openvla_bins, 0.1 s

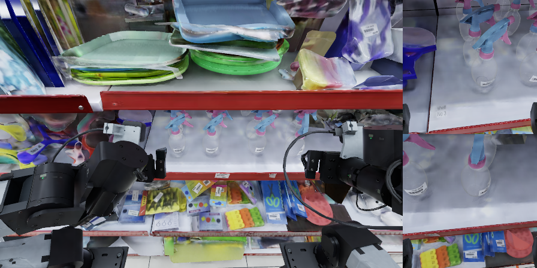R 321 66 459, 8 -12 99, 100 4 -7, 98. L -147 42 455, 10 -35 93, 99 7 -8, 98. Camera 546, 0 -70 -71

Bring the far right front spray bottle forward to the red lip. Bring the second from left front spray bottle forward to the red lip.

127 128 132 134 130 129 255 135 128 132 130 130 128 255
